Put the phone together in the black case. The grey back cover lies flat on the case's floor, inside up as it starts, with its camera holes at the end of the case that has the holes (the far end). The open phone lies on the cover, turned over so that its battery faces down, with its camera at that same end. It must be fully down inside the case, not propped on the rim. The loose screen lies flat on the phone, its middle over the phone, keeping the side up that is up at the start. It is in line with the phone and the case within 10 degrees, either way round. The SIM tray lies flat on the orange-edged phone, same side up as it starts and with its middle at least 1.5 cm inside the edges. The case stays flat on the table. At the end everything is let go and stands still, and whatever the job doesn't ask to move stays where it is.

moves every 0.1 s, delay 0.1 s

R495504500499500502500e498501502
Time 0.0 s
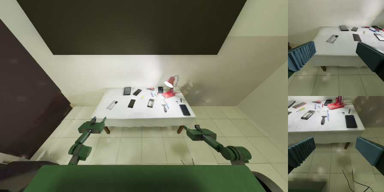C541 R596658336496561579600502504086e612649204 L403656354502535594600499499086e400651205 E500541

R478513500496500507500e491504507 L499502499
R457526498491500512500e482508514 L499502499
R434536495486500516500e473511521 L499501499
R414541491482500519500e466512527 L499502499
R396540485478499520500e460511532 L499502499
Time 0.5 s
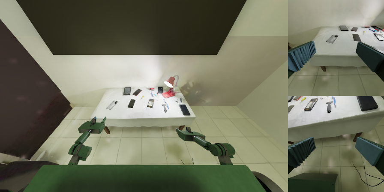C541 R577672333484572567598521500086e605651210 L403656354502535594600499498086e400651205 E500541

R382534476476497518500e456510536
R375525467475495515500e453506538
R376516457474494510500e450502540
R383507449475494504500e449498542
R397499445479493498500e451494541
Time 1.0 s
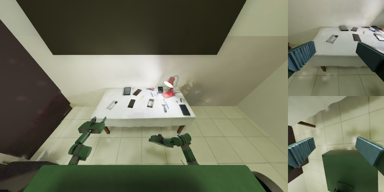C541 R516690314462589526590542488086e582655227 L403656354502535594600499498086e400651205 E500541

R415494444483493492500e453490540
R434491448487494488500e455487537
R452490455492495485500e458484533
R468489463496497483500e463483529
R480490472500498484500e468484525
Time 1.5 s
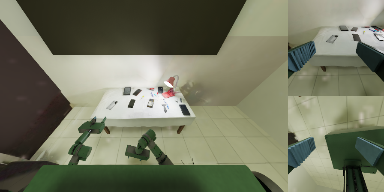C541 R480689285484599497598516486086e558649246 L403656354502535594600499498086e400651205 E500541

R488491482502499486500e475486519
R493492489503500489500e481489514
R496493495503500494500e489493508
R498496498e496497504
R498497500
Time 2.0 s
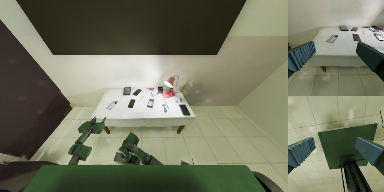C541 R477686279500600500599500487086e549644253 L403656354502535594600499498086e400651205 E500541

R498498500
R499498500
R499498500
hold
L496505496498500500500e496499497
L485519486493500501500e487495490
L471538471487499502500e475490481
L459550455481499503500e464483472
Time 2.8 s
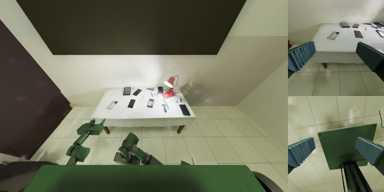C541 R477686279501600500599499487086e549644253 L398662350501541591600500499086e396649202 E500541

L450556440476500503500e455476467
L445554428473501504500e448468466
L444548418471502504500e443461466
L447537413470503504500e441454470
L452524413470504504500e442450476
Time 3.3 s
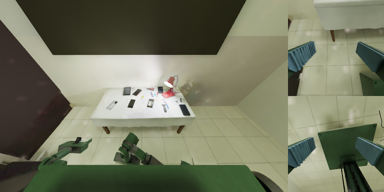C541 R477686279501600500599499487086e549644253 L369690309498582558600506496086e369632185 E500541

L458511416471506503500e445448484
L466501423473508502500e449448490
L475493432475508501500e455451497
L482488442477508500500e461457503
L488487454481507500500e469464505
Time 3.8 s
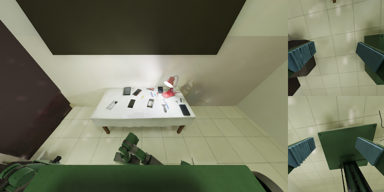C541 R477686279501600500599499487086e549644253 L352690270500599513598503481086e345608179 E500541

L493488467487506500500e479473505
L496492481493504500500e488484503
L498497493497501500500e495494502
hold
hold
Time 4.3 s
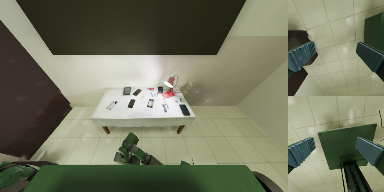C541 R477686279501600500599500487086e549644254 L350687261500600500597500475086e337599181 E500541

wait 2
B505499500
B510498499
B514497499
B518496499
B519496498
B519496498
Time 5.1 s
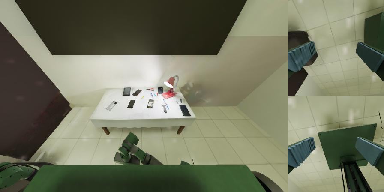C540 R472686284501600500599500486086e544644258 L346687267500600500597500474086e332599187 E500541

B519495498
B519495498
B519495498
B520495498
B520495498
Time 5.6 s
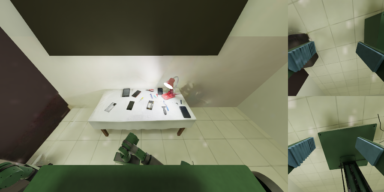C541 R477686279501600500599499486086e549644253 L351687263500600500597500474086e337599182 E500541

B520495498
B519495498
B519495498
B519496498
B519496498
